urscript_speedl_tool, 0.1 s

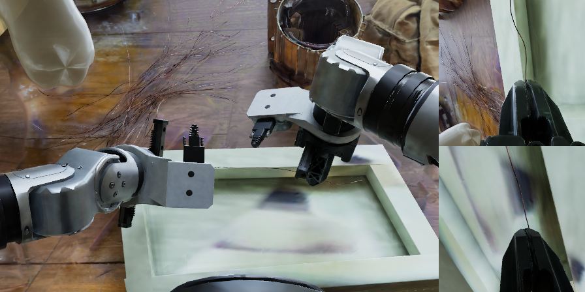R 73 613 285, -14 97 -21, 33 25 91, 0. L -98 605 296, 30 85 43, -16 50 -85, 1. Camera 712, -6 88 48, 100 6 0

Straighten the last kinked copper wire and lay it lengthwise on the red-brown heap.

speedl(in_tool([-0.003, -0.003, 0.002, 0.00, 0.00, 0.00]), a=5) # right
rq_move(255) # right
speedl(in_tool([0.000, 0.000, 0.000, 0.00, 0.00, 0.00]), a=5) # left
rq_move(255) # left
